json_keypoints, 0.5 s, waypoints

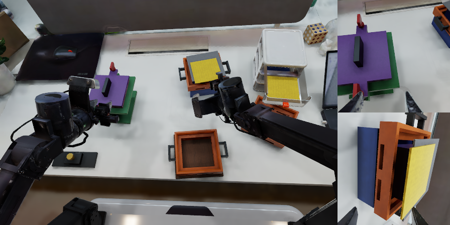R 420 -78 111, 77 27 -58, 54 19 82, 54. L 295 256 234, 80 -14 -58, -17 -99 1, 37. Camera -11 -9 742, 48 12 -87, 6 -99 -11
{"right": {"points": [327.7, -109.8, 179.8, 400.3, -84.8, 80.4, 440.5, -70.4, 141.2]}, "left": {"points": [198.2, 273.3, 303.9, 289.7, 227.8, 234.7, 299.5, 284.0, 234.2]}}

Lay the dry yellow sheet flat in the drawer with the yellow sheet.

{"right": {"points": [312.6, -115.7, 140.1, 421.3, -76.7, 102.8, 426.7, -74.6, 138.0]}, "left": {"points": [198.3, 273.3, 303.9, 289.7, 227.5, 234.7, 299.6, 284.5, 234.2]}}
